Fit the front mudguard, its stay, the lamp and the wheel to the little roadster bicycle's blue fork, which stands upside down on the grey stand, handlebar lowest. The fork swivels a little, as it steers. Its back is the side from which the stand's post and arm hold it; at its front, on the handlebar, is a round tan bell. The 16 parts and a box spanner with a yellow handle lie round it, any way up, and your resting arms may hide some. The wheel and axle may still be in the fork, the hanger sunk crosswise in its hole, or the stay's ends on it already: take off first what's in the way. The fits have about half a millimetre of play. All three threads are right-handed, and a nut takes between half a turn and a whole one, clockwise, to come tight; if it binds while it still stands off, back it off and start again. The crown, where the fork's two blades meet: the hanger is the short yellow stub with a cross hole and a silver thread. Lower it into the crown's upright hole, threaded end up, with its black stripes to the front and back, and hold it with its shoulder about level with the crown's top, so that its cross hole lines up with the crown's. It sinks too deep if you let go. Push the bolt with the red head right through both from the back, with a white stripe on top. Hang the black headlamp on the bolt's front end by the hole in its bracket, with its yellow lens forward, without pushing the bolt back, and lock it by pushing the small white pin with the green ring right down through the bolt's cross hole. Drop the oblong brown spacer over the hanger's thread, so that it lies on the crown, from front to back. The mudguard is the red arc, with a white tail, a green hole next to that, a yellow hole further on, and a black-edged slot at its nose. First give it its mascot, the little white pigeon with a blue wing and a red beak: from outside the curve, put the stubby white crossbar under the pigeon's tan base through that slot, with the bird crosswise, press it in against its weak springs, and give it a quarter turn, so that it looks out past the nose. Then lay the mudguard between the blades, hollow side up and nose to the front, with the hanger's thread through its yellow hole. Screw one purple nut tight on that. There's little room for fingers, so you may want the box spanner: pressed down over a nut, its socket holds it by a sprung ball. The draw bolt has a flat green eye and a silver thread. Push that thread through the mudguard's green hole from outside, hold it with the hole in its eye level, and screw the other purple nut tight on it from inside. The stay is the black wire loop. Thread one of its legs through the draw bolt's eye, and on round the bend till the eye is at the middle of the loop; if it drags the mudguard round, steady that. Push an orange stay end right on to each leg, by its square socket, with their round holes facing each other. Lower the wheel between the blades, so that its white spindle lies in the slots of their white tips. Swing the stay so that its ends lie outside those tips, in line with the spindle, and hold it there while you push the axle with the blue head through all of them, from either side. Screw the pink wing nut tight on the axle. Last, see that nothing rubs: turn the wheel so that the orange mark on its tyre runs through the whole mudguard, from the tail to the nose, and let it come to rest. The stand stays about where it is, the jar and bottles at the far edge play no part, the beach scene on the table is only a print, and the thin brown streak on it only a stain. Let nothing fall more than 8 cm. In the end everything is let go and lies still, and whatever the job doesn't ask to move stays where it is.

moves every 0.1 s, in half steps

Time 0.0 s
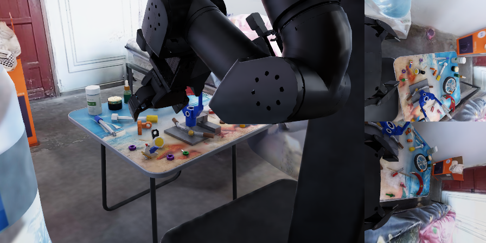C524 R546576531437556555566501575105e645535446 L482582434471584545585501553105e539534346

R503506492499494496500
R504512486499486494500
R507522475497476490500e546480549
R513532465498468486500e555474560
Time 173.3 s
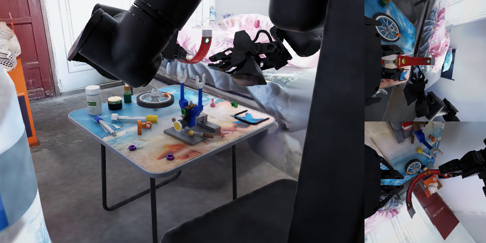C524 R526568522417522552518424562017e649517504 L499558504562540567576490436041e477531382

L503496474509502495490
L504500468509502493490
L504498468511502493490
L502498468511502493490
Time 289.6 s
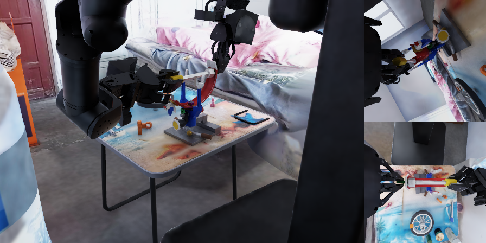C524 R531571503481597484439501579007e611490532 L499569479579501562447451569024e466518398

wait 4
L496500497498502498490
L495500495497502496490
L495502495
L495502493
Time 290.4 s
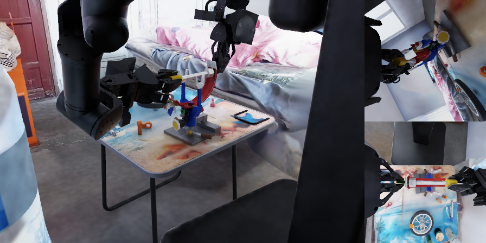C524 R530571503481597484439501579007e611490532 L499569478579501561447453570024e466519399

L495500493e501506480
L493500493e501508476
L493500493498498498490
L495500495485498488490
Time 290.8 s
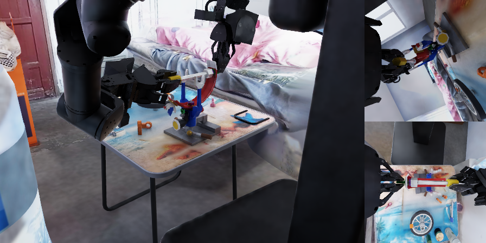C524 R530571503481597484439501579007e611490532 L498569478579501561446454571024e466520396

L493500495474498480490
L497500496456500466490
L498498498442500454490
L508494497436502447490
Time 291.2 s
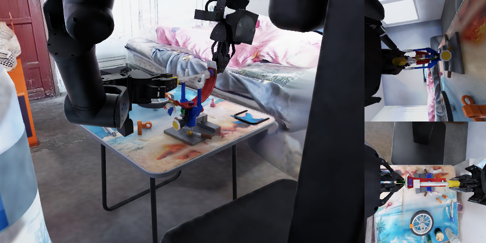C524 R530571503481597484439501579007e611490532 L495570478579502562439490578024e461514391

L508492499436502447490
L504492499438500449490
L504492499438500451490
L502494500438502451490
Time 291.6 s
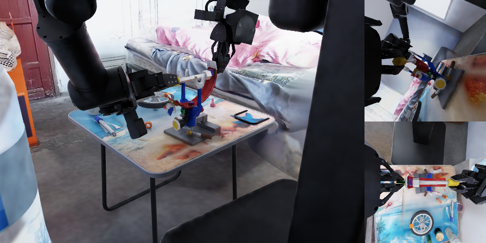C524 R530571503481597484439501579007e611490532 L496570478579502561446549568024e456505388

L502494502440502450490
L500496502438500451490
L500498500438500451490e491468539
L498496502438500451490e495472552
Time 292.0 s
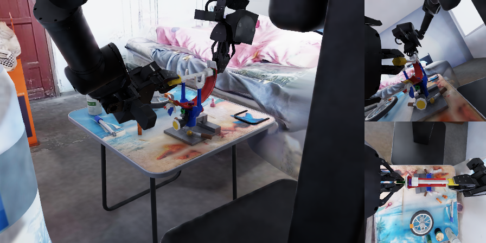C524 R531571503481597484439501579007e611490532 L497569478579499561477592531024e454499394

L494504499436500453490
L494504499450500465490
L492502501465500475490
L492502503483498488490
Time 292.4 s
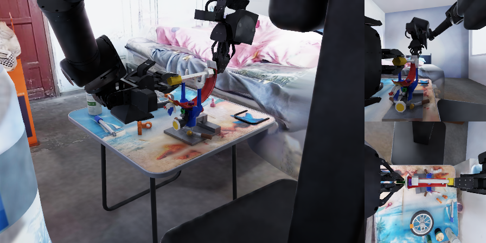C524 R531571503481597484439501579007e611490532 L497569478580500560500600500024e454497401

L494502503
L496502499
L496502499
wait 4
L496502501
L498504502
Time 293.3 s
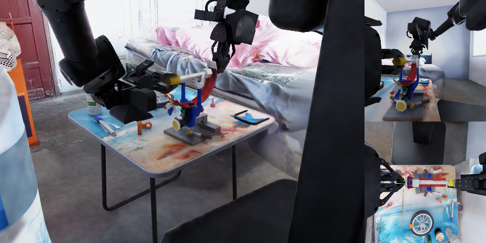C524 R531571503481597484439501579007e611490532 L496569478579500561501600499024e454498402

L502504502
L504502503
L501500504
L503500504
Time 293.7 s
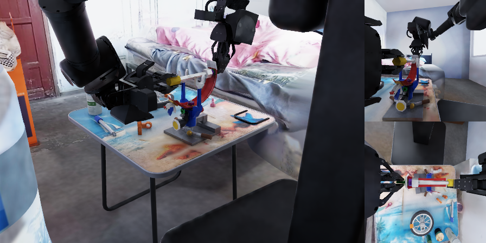C524 R531571503481597484439501579007e611490532 L496570479579500561501600499024e455498402

L503500504
L505500505
L507500505
L509500505
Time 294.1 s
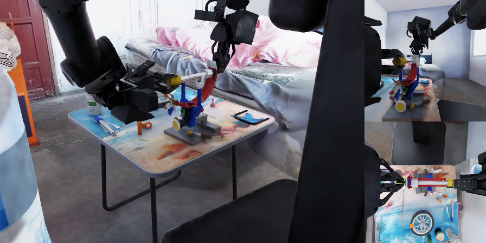C524 R531571504481597485439501579007e611490532 L496570479579500561501600499024e455498402

L500500500
L500500500
hold
hold
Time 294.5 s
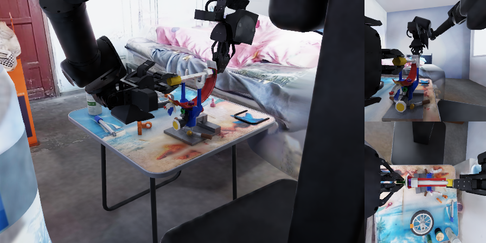C524 R531571504481597485439501579007e611490532 L496570479579500561501600499024e455498402

hold
L500500502
hold
L500500502505500507490
L500502500511500510490
L500502498503500504490
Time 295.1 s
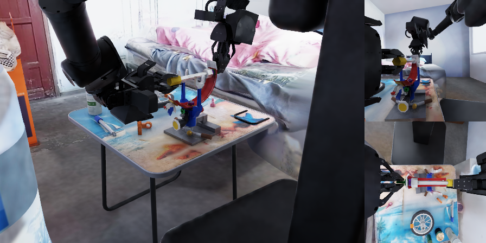C524 R531571504481597485439501579007e611490532 L496570479579500561498600503024e455498402

L503502496493500495490
L503502496487500490490
L502500498485500490490
L500498498493500495490
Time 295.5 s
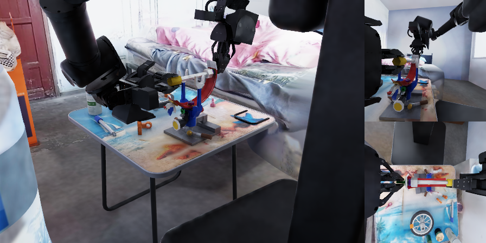C524 R531571503481597484439501579007e611490532 L497570479579500561504600495024e455498403

L500498498502500502490
L500496500511500510490
L502496502515500512490
L503496506509502507490
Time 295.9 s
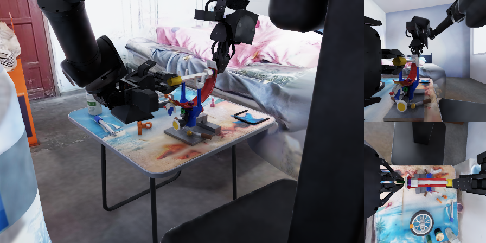C524 R531571503481597484439501579007e611490532 L497570479579501561498600501024e454498401

L503498506
L501498506495500495490
L499500504485500488490
L500502502493500495490
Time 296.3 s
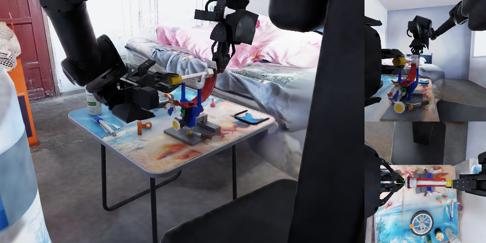C524 R530571503481597484439501579007e611490532 L497570480579501561502600496024e455498403

L500502498504500503490
L500500498505500505490
L502500500
L506500503
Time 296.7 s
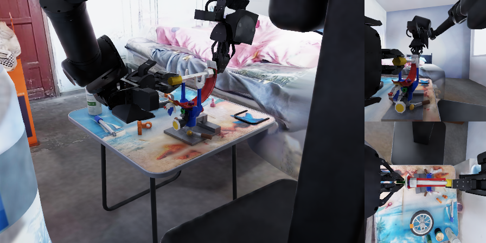C524 R530571503481597484439501579007e611490532 L497570480579501561500600499024e455498402

L504500503
L500500500
L500500500
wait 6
L500498500513500510490
L502498500526500520490
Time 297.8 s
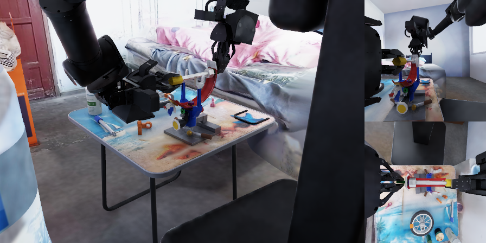C524 R531571503481597484439501579007e611490532 L498570480579501561497600502024e454498402

L502498498538500529490
L506498501548500537490
L508498501551500539490
L508498501551500539490
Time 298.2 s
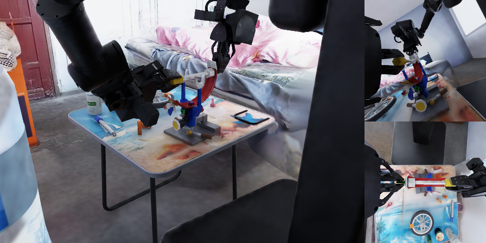C524 R531571504481597485439501579007e611490532 L498569480579501561473590534024e453498396

L504500499551500539490
L504500499551500539490e505512495
L504500499549500539490e506516503
L504500497549502539490
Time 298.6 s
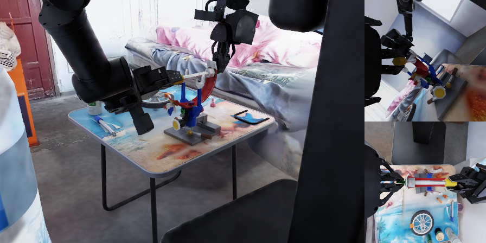C524 R531571504481597485439501579007e611490532 L499569480579501561450560563024e454501393

L503502496551502539490
L503504496551500539490
L502504498542500532490
L500504498533500525490
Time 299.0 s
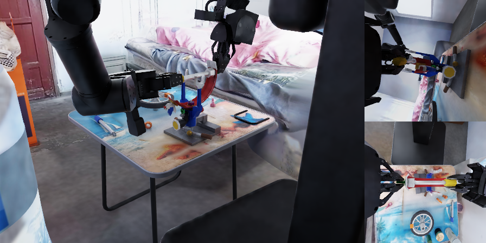C524 R531571503481597484439501579007e611490532 L499568480579501561439516578024e457507394

L500502500529500524490
L500502500529500524490e511516520
L500504500529502524490
L500504498529502524490
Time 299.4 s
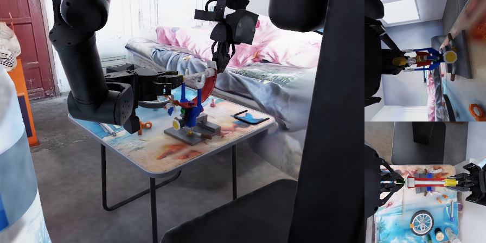C524 R531571504481597485439501579007e611490532 L499568479579501561439488578024e460511397

L500504498529500524490
L500504500529500524490
L500504500518500515490
L498504502505500505490
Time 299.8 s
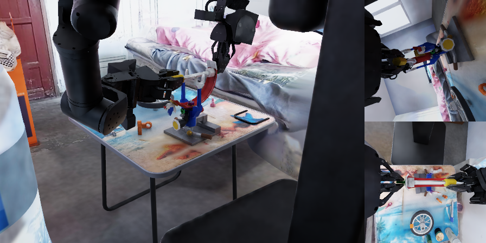C524 R531571503481597484439501579007e611490532 L500569479579501562442468575024e463514399

hold
hold
L500500500
hold
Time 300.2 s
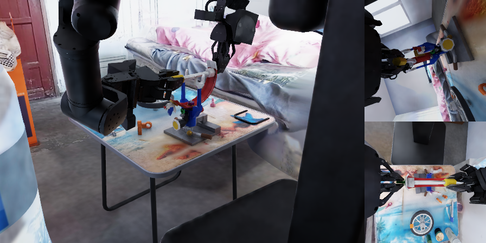C524 R531571503481597484439501579007e611490532 L500569479579501562442468575024e463514399

hold
hold
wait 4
L498500498498500498490
L494502497496502497490
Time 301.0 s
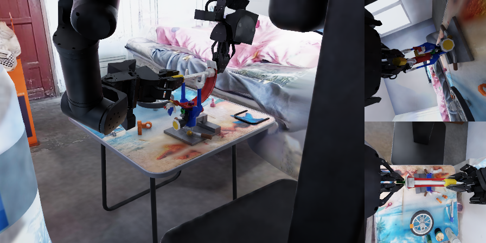C524 R530571503481597484439501579007e611490532 L499569479579501561442470575024e463514399

L495502495
L495502495498500498490
L493502493e501508480
L493502491e501508476
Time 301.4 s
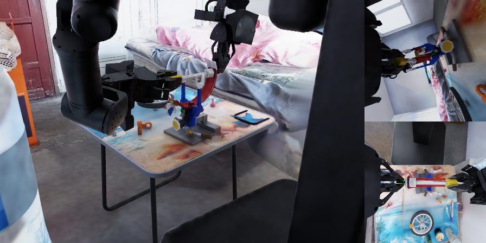C524 R531571503481597484439501579007e611490532 L498569478579501561442471576024e463515398

L493500493
L495498495487500488490
L496498497475500478490
L500496498460500468490
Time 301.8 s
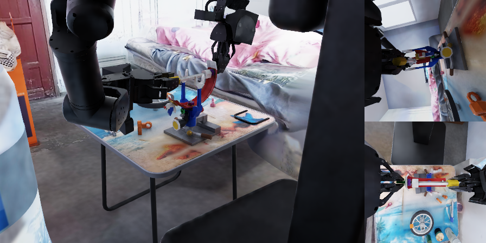C524 R531571503481597484439501579007e611490532 L497569478579501562440483578024e461514395

L504494499451500461490
L506492499449502457490
L506492499449502457490
L504492501451500459490
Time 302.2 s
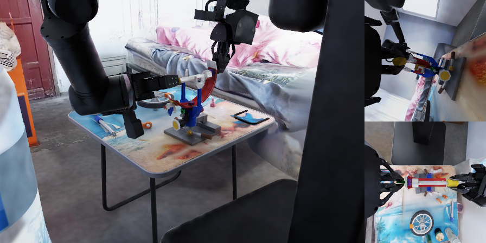C524 R531571503481597484439501579007e611490532 L496569478579501561442536573024e456505392

L502494502451500459490
L504494501458502466490
L500494500467502473490
L500494500486500486490
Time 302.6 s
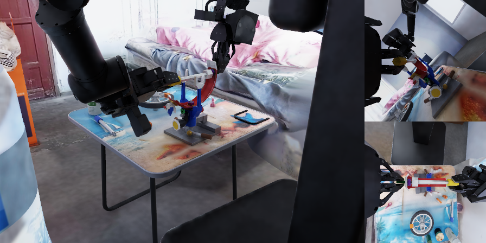C524 R531571503481597484439501579007e611490532 L497569478579501561453565560024e454501392

L500496500
Le499494508
Le499494508
hold
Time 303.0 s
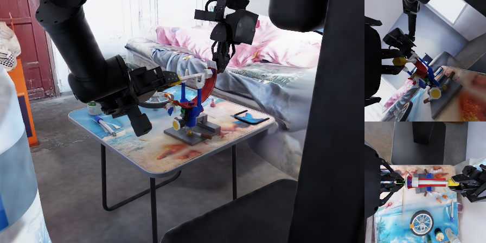C524 R531571503481597484439501579007e611490532 L496569478579501561454566559024e454500393

hold
hold
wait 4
L502500502
L503500504
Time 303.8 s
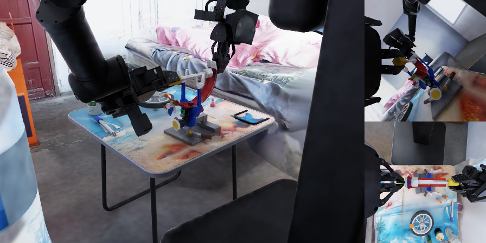C524 R531571503481597484439501579007e611490532 L497569478579500561454566559024e454500393

L505500505
L503500504
L503500504
L503500504
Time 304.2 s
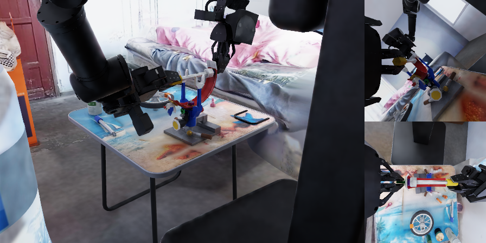C524 R531571503481597484439501579007e611490532 L498569479579500561454566559024e454500394

L505500505
L507500505
L507500505
L500500500
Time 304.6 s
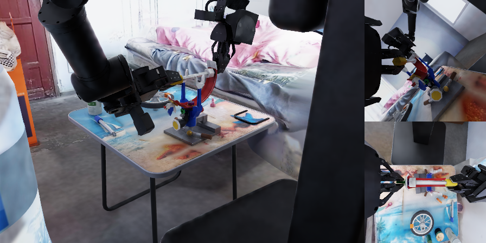C524 R531571503481597484439501579007e611490532 L498569480579500561454566559024e454500394

L500500500
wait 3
L502500500
L504500503498500502490
L507500505
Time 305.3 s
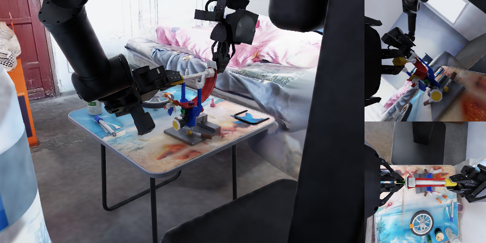C524 R531571503481597484439501579007e611490532 L499569480579501561454566559024e454500394

L509500505
L508502503507500505490
L506500503513500510490
L506500501518500515490
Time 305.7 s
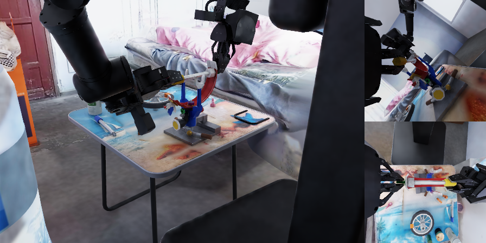C524 R531571504481597485439501579007e611490532 L499569480579501561450560563024e454501394

L504500501524500519490
L504500501524500519490
L502500500524500519490
L502500500524502519490
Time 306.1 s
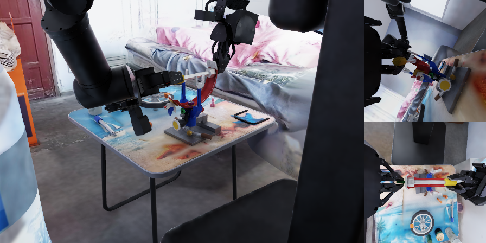C524 R531571504481597485439501579007e611490532 L499568480579502561443541572024e455503394

L502502500524502519490
L502502500526500520490
L500500500500500500490
L500500500500500500490
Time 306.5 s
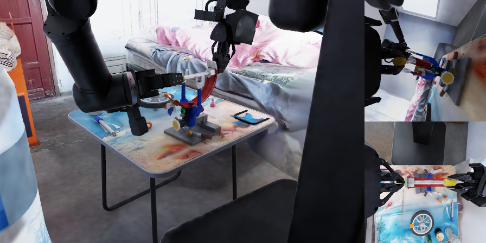C524 R531571504481597484439501579006e611490532 L499568480579501561441530575024e456505394

L500498500505500505490
hold
hold
hold
L502500500506500503490
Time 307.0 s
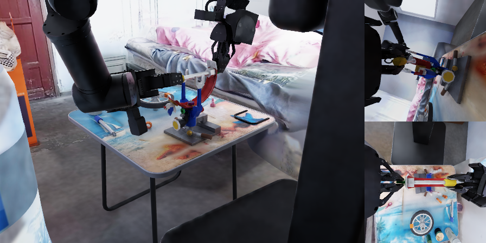C524 R530571503481597484439501579006e611490532 L499568480579501561441527576024e456505394

L502502500509500507490
L500500502509500507490
L500500502509500507490
L500500502505500505490
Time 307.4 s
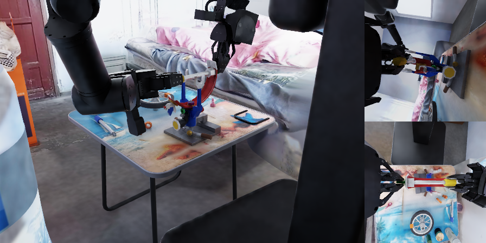C524 R531571503481597484439501579006e611490532 L499568480579501561440519577024e457506394

hold
hold
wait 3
L502500500504500503490
L502500500509500507490
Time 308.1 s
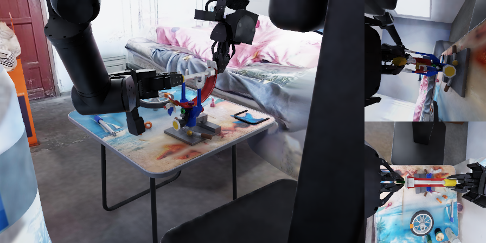C524 R531571503481597484439501579006e611490532 L499568480579502561440517578024e457506395

L502502500511500508490
L500502500509500505490
L500500502
hold
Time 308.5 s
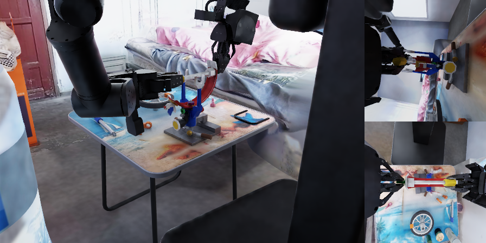C524 R531571503481597484439501579006e611490532 L500569480579501561439510579024e458508395

hold
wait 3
L500500502489500490490
L500500502476500483490
L500498500483500488490
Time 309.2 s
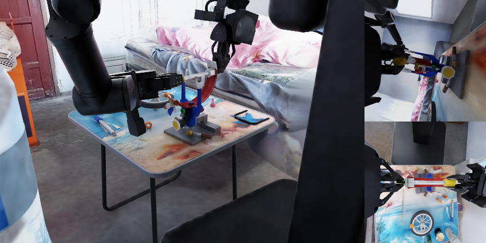C524 R531571503481597484439501579006e611490532 L499569480579501561440521577024e457507395

L500496500495500495490
L498498498
L497498496
L495498495
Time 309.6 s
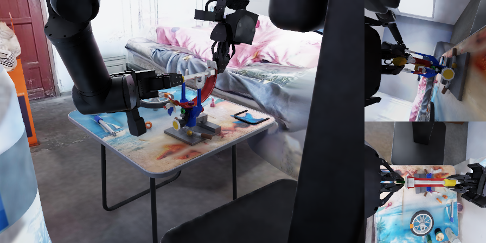C524 R531571503481597484439501579006e611490532 L499569480579501561440523577024e457506394

L493498495
L493498493
L493498493
L493498493
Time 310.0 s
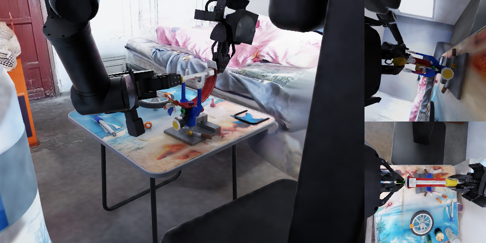C524 R531571503481597484439501579006e611490532 L498569479579501561440523577024e457506394

L493498495
L493498495
L494500497
L494500497
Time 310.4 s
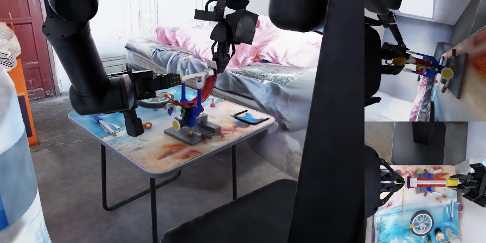C524 R531571503481597484439501579006e611490532 L498569478579501561441523577024e457506393

L496500497
hold
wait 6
R500500500500500500514
R500500500500500500512
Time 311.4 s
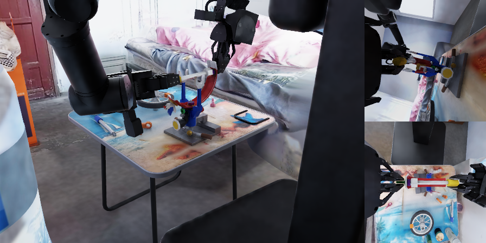C524 R531571503481597484439501579007e611490532 L497569478579501561440523577024e457506393

R500500500500500500510
hold
hold
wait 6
R502498500 L491500493
